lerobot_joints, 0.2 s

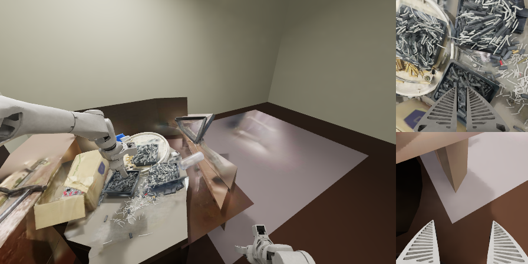R joints -67 0 -1 -101 1 -55 0, 432 -216 -152, 50 2 -87, 1 -100 -2, 119. L joints -49 46 131 -71 -51 34 -30, 658 405 104, 31 7 -95, -83 -47 -31, 19. Base. Camera 40 23 698, 87 1 -49, 1 -100 0
{"right_j1.pos": -66.7, "right_j2.pos": 0.2, "right_j3.pos": -0.6, "right_j4.pos": -101.2, "right_j5.pos": 0.8, "right_j6.pos": -54.6, "right_j7.pos": 0.0, "right_grip.pos": 99, "left_j1.pos": -49.2, "left_j2.pos": 46.0, "left_j3.pos": 131.4, "left_j4.pos": -70.6, "left_j5.pos": -51.0, "left_j6.pos": 34.3, "left_j7.pos": -30.1, "left_grip.pos": 15, "forward.pos": 0.0, "left.pos": 0.0, "turn_left.pos": 0.0}

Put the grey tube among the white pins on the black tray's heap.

{"right_j1.pos": -66.7, "right_j2.pos": 0.2, "right_j3.pos": -0.6, "right_j4.pos": -101.2, "right_j5.pos": 0.8, "right_j6.pos": -54.6, "right_j7.pos": 0.0, "right_grip.pos": 99, "left_j1.pos": -51.2, "left_j2.pos": 48.5, "left_j3.pos": 134.6, "left_j4.pos": -79.4, "left_j5.pos": -48.7, "left_j6.pos": 36.5, "left_j7.pos": -36.9, "left_grip.pos": 17, "forward.pos": 0.0, "left.pos": 0.0, "turn_left.pos": 0.0}
